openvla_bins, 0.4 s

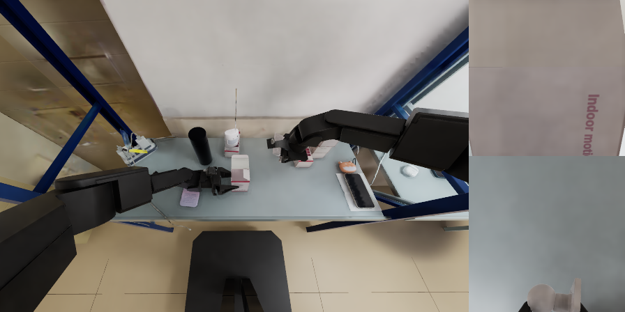R 193 10 582, -19 50 85, -1 -86 50, 20. L 6 100 596, 100 0 2, 1 86 -51, 47. Base. Camera 627, 0 -51 -86

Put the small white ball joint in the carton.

65 148 83 126 49 174 38 128 128 128 128 128 128 114 128 128 128
